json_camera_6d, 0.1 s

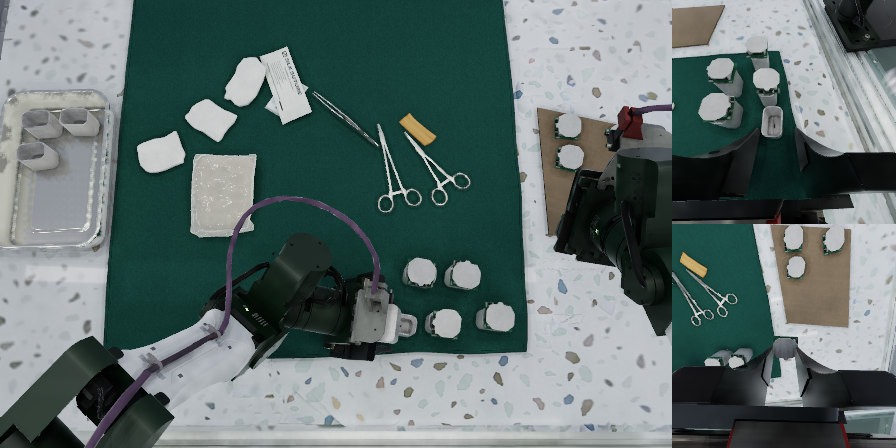R 304 5 733, 9 -32 94, 99 16 -4, 34. L 70 140 799, 91 24 35, -15 96 -25, 53. Camera 843, -2 -24 -97
{"right": {"position": [0.304, 0.005, 0.733], "rotation": [0.138, -0.935, -0.326, 0.987, 0.159, -0.039], "gripper": 0.034}, "left": {"position": [0.070, 0.140, 0.799], "rotation": [0.393, -0.177, -0.902, -0.151, 0.956, -0.253], "gripper": 0.053}}

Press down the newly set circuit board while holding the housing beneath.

{"right": {"position": [0.252, 0.066, 0.720], "rotation": [0.185, -0.934, -0.307, 0.975, 0.214, -0.066], "gripper": 0.023}, "left": {"position": [0.073, 0.132, 0.789], "rotation": [0.144, -0.183, -0.972, -0.183, 0.961, -0.208], "gripper": 0.054}}
